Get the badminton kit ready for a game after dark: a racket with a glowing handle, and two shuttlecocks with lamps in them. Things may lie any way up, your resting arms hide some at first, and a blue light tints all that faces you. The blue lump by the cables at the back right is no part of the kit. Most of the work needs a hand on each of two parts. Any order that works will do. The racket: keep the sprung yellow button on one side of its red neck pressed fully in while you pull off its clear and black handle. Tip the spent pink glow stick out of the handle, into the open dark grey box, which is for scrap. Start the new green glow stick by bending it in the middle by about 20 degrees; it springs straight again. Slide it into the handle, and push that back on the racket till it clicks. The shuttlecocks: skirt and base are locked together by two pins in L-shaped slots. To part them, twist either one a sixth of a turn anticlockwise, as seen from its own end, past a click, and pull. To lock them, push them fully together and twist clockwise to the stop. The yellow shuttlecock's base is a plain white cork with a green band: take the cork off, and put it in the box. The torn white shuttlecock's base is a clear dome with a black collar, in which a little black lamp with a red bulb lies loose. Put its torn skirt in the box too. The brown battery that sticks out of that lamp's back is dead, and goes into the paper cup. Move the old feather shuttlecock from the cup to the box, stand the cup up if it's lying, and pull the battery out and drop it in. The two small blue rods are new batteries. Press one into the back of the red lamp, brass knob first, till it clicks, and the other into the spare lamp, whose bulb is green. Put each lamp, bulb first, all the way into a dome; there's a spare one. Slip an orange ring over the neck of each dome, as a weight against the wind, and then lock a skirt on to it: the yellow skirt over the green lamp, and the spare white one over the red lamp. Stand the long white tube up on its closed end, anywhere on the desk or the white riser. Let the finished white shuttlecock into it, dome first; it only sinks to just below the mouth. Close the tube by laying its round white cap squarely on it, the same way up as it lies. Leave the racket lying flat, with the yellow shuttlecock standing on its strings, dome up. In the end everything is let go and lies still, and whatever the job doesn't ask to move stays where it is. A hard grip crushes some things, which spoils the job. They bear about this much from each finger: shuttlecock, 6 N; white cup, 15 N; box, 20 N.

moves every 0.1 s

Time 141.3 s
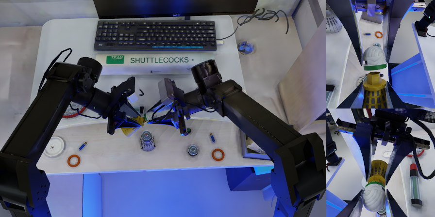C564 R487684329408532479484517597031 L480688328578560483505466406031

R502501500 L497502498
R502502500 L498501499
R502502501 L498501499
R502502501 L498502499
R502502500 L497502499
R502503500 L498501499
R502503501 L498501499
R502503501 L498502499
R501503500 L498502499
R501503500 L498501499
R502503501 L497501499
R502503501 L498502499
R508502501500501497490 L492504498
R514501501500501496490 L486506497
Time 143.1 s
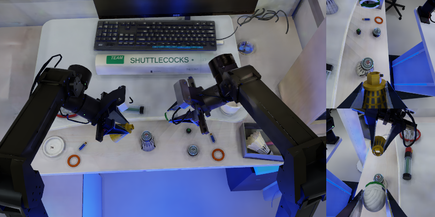C564 R504686330417553482482504598031 L471696324570569482503471404031

R577528493519491465490 L479544478521521532490
R578526493520490465490 L478549479524524536490
R578526493519489465490 L478547483523522534490
R579527493518489465490 L480542488520518530490
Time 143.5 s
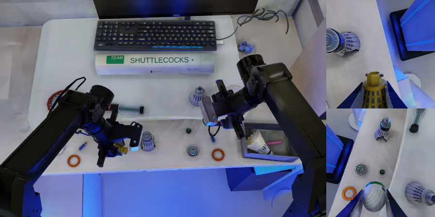C564 R532694330446584495469486594031 L464714314530594487481493402031

R580526494518490465490 L485534496514510519490
R580524495519490465490 L491528501508505510490
R580522497520490465490 L494519504504501504490
R580522498519490465490 L496514503502500503490
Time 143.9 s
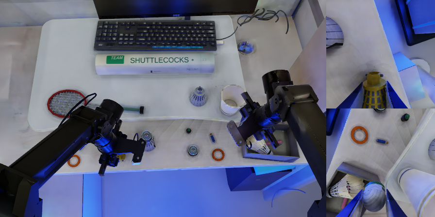C564 R560702329482597517451476584031 L462723314518598495475499403031

R578520499518491466490 L497508501
R575518500518492467490 L496504500
R555520500513494475490 L496502499
R536524501507496482490 L496502499
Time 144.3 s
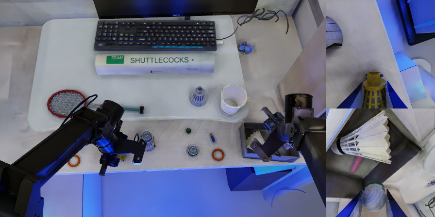C564 R582709330509592538436476573031 L462724314518598495474500403031

R519528500502498490490 L496501499
R511530499500500494490 L496501499
R508525498498501496490 L496501499
R508518498498501496490 L496501499
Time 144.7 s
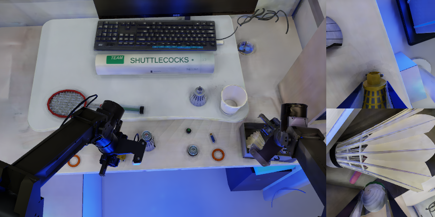C564 R584718331511591541434476571031 L462724314518598495474500403031

R507510497498501496490 L496501499
R507507495497502496490 L497501499
R507505495497502496490 L498501499
R507505494497502497490
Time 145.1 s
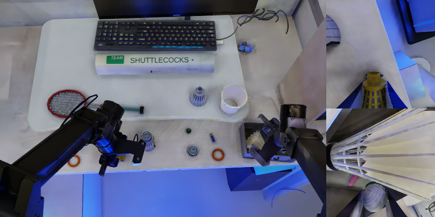C564 R584719331512590542433476571031 L462725314516599495474499403031

R507505494497502497490
R506505494497502497490
R506505494497502497490
R506505494497501497490
R506505494497501497490
R506504494497502497490
R506504494497502497490
R506504494496502497490
R506504494496501497490
R506504494496501497490
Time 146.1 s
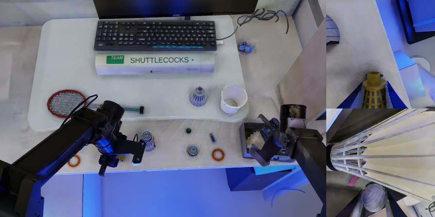C564 R584719331512590542433476571031 L461725314516599495474499403031

R506504494497502497490
R506505494497502497490
R506505494497502497514 L500500500500500500518
R506504494497501497510 L500500500500500500518
R506504494497501497507 L500500500500500500515
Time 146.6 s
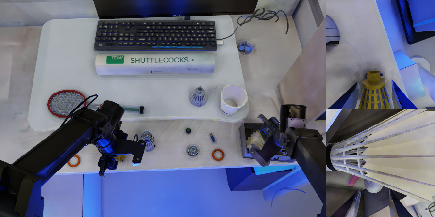C564 R584719331512590542433476571040 L461725314516599495474499403047

R506505494496502497500
R506504494497502497500
R506504494497502497500
R506504494497501497500
R506504494497501497500
R506504494497502497500
R506498494497502497500 L499494500
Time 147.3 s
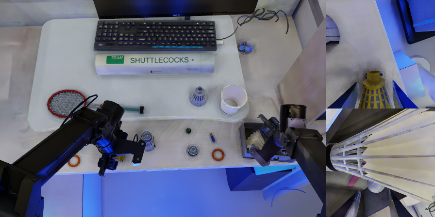C564 R584719331512590542433476571040 L461725314516599495474499403048

R506491494497502497500 L498489500
R505475494496501497500 L495476502500499499500
R504464493496501497500 L491464503501497498500
R483472493495491495500 L478468502503483491489
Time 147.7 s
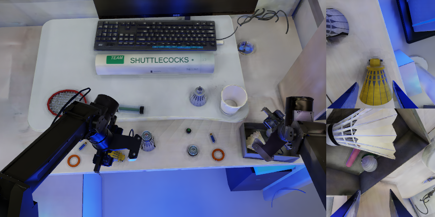C564 R583707332512589543432475569040 L458716314518598496479500402046

R461485493493481493500 L466477500504470485489
R443496494492472491500 L458488503504461481483
R439499497493469489500 L457494507506458479488
R437505499494468488500 L459500508507457478492
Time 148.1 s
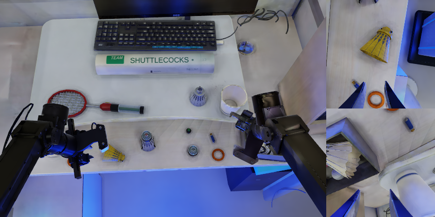C564 R558704332501591542410483539040 L440713313535592516531505405027

R437509500495467488500 L458503509508457478500
R438514500495467488500 L464506510508463481500
R439518502496468488500 L470507510507469483500
R448520502497472489500 L481506509506479488500
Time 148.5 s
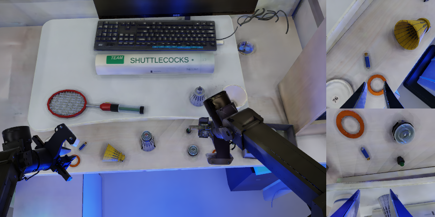C564 R530708332491593536400492496040 L427717314540583540571500430025

R455519503498475490500 L489504508505487492500
R472514503499483491500 L496499507505495496500
R485511502499489493500 L500497505504498498500
R498506501500495494500 L502496504
